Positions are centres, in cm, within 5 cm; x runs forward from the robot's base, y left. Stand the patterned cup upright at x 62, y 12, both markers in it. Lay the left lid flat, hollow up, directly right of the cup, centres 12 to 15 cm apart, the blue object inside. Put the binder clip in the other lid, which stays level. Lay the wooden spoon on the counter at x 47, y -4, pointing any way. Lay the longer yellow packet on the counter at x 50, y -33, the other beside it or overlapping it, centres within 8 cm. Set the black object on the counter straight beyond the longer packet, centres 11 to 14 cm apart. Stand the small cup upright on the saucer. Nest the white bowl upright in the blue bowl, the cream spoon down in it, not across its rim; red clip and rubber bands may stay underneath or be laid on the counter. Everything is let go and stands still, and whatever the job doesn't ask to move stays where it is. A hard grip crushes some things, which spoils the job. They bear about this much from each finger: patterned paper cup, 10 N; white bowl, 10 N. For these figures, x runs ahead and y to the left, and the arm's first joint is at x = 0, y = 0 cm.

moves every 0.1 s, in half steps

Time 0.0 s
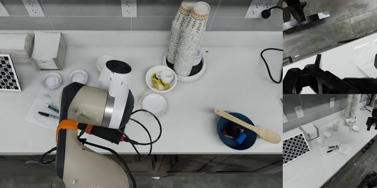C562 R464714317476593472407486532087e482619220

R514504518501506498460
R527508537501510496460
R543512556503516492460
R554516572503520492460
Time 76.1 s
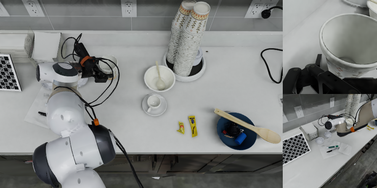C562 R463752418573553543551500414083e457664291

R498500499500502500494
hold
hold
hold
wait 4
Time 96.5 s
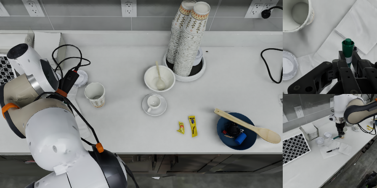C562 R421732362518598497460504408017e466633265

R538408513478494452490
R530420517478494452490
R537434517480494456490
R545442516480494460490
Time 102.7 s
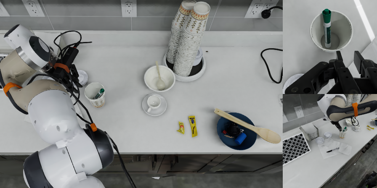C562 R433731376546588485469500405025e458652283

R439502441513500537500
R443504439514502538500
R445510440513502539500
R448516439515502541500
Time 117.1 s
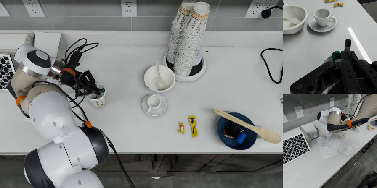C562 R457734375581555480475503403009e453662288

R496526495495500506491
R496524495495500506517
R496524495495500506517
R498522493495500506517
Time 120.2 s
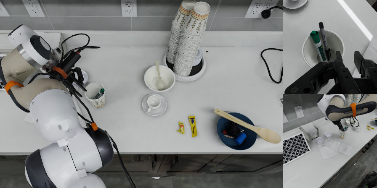C562 R438730371551582474446507416026e457656286

R425524517526548519500
R424524526526548519500
R434524533526548519500
R441524536523550519500
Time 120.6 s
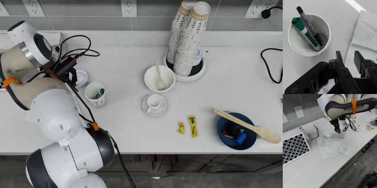C562 R428733373536590475428510432026e457656286

R449526539523550519500
R453526540523550519500
R454528543523548519500
R455528541523548519500
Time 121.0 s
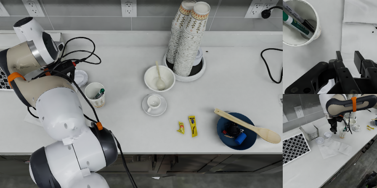C562 R421735380520596480413508452026e459656287

R455528541521548518500
R456526540521548518500
R456524540521548518500
R458524541521548518500
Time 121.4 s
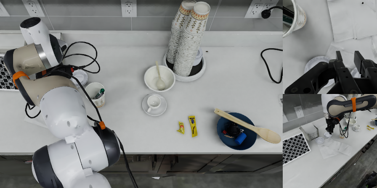C562 R413739387506599489403503474026e461656287

R459524542521546518500
R459524542520546517500
R461524543520546517500
R465524541518544516500
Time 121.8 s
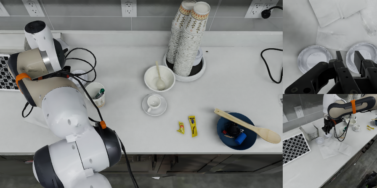C562 R406741395494600501400494496026e462655287

R476520529515534511500
R481518526511530508500
R482516521510526507500
R483514520510524507500
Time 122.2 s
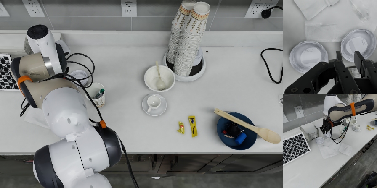C562 R403743400487599509401487510026e462655287

R485514517509520504500
R489514512506516502500
R488512509504516501500
R488512509504514501500
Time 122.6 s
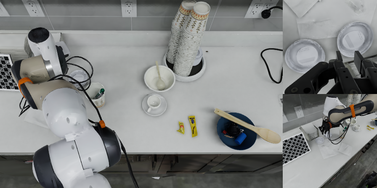C562 R401744402485598514403483517026e461655287

R486512512506514502500
R487514511506514502500
R491514506503510500500
R496514502501506498500
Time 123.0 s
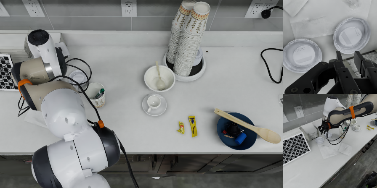C562 R399744404484597518404480521026e461655287

R497512500
R497510500
R498510499
R498510499
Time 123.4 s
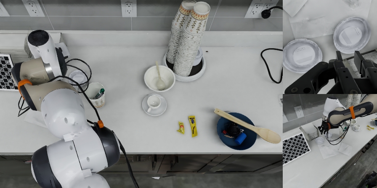C562 R399744404484597518404480522026e460655287

R497510498
R496508499
R497506500
R499504502
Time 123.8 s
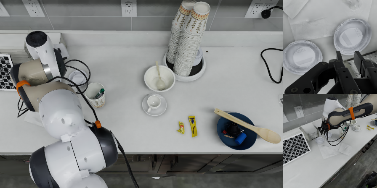C562 R399745403485597518404481522026e459655286

R500502503
R500502503
hold
hold
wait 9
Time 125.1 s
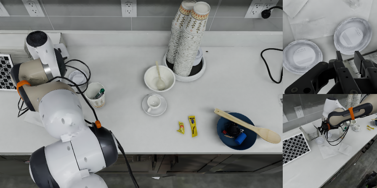C562 R399745404485597518404481523026e459656287

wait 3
R502522497
R505542494
R509564492
R509572492
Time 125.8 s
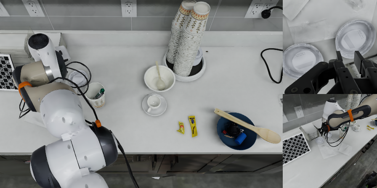C562 R399751403485597517404481523026e459658288

R509560492
R508550493
R506540495
R507532498
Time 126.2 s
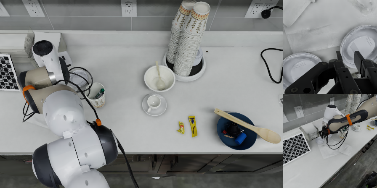C562 R399759403485597517405481523026e459660289

R506528499
R506524499
R504520501
R506518502
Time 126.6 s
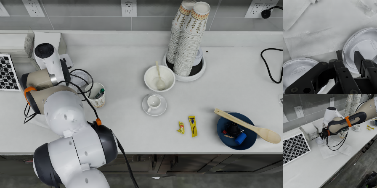C562 R399763403485597517405481524026e458662290

R505518504
R505516504
R504516505
R504510505
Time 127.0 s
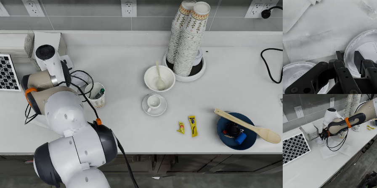C562 R399765403484597516405481524026e458663291

R504506505
R504502505
R504500505
R504500505
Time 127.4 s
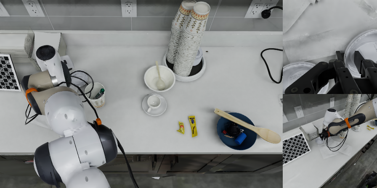C562 R399765403484597517405480523026e458663291

R505500504
R504502501
hold
hold
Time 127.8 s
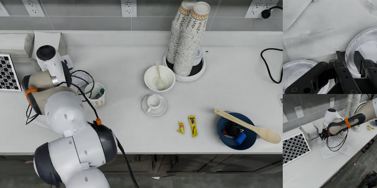C562 R399765404485597518405481523026e458663291

hold
hold
hold
R501500498500502500474
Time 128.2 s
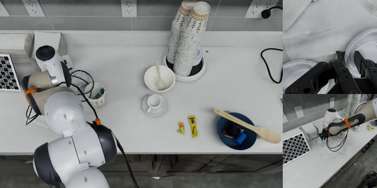C562 R399766404485597518404481522025e458663291

R501500498500502500474
R501500498500502500476
R502500497498502499486
R504502495498502499493
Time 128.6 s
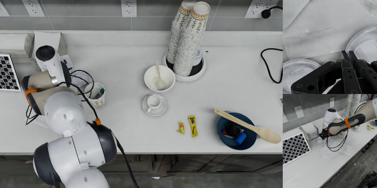C562 R399765404485597519404481522006e458663291

R504502495498502499493
R504502495498502499493
R504502495
R504502495
R504502495
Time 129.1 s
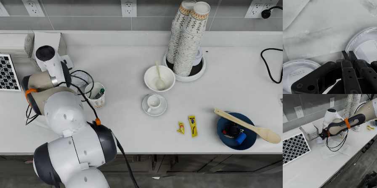C562 R399765404485597519405481523006e458663291

R504502495
R504502495
R504502495
R504502495
R504502495
R504502495
R502502497
R501502496
R501502496
R507476488
R512448477
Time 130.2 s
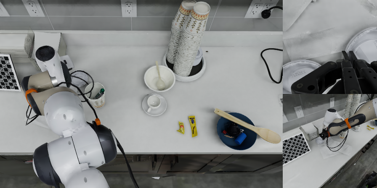C562 R400765403486597518405481523006e458662290

R528410476497502500494
R540372480499508502494
R550362489500512503494
R555366496501514506494
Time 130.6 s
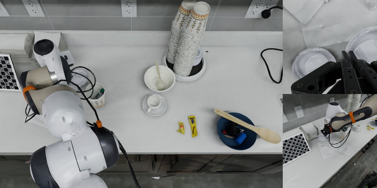C562 R406752401489598518405484527006e461654286

R561396498501512506494
R563424502500512507494
R566454504500512507494
R568470508500514510494
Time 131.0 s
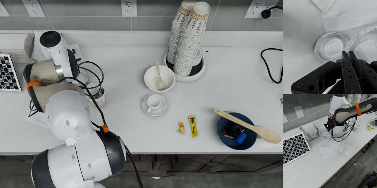C562 R419742402491598519407485533006e465647281

R567482510500512510494
R566488511503512510494
R564492514503510510494
R561494518506508509494
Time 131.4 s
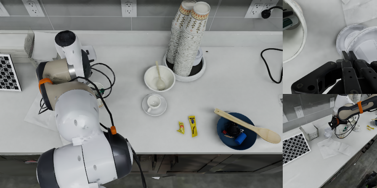C562 R433744402493598517410487541006e469645280

R561494522507508510494
R561496525507506510494
R561496525507506510494
R562496528509504512494
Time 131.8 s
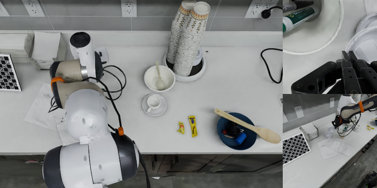C562 R445747402494598517412487546006e473645281

R562494528510504510494
R562494528510506510494
R561494525510506510494
R561496522510506510494
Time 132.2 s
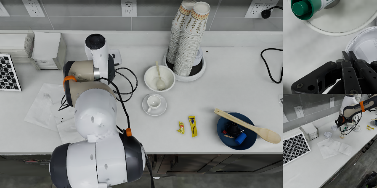C562 R458750403495598518415486551006e476644281

R561496515510506510494
R561496508510506507494
R558496498510508507494
R557494490510508507494
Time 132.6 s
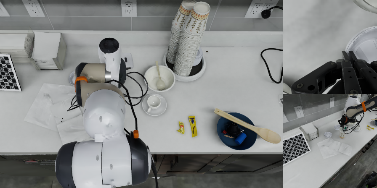C562 R471753402496598518418487556006e480644280

R551494478511508508494
R548494468511506508494
R541492458511506508494
R535490452510506507494
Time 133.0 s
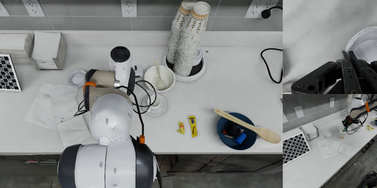C562 R480756394496598518422486561006e482640277

R530488445511506505494
R525486442511506505494
R524486441511506505494
R524486441511506505494
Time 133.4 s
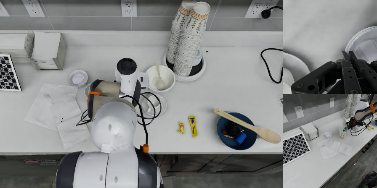C562 R486759383497598518425486565006e484635270

R524486443512508504494
R522486449512506504494
R515482466512504504494
R509488482512502504494
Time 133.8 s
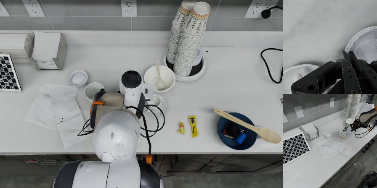C562 R491761372498598518429486568006e484631265

R504494495512500504494
R504498505512500504494
R502496514513498502494
R499496524513498502494
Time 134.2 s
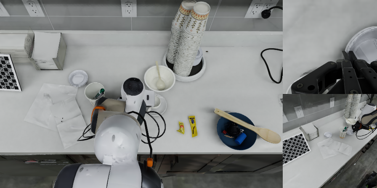C562 R492764367498598518430485570006e485631263

R496494529513498502494
R495494534510496503494
R495498534510496503494
R494500532510496503494
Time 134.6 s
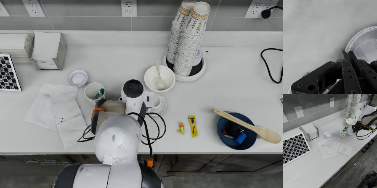C562 R492764367498598520430484570005e485631263

R494504532510496503494
R494508532509496502494
R494508532508496503494
R494506532508496503494
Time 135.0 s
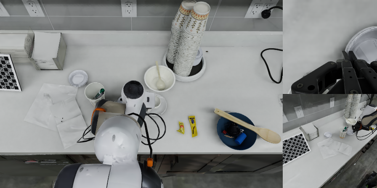C562 R493764367498598521430484570005e485631263

R494506532508496503494
R494506532508496503494
R494506532508496503514
R494506532506496502514
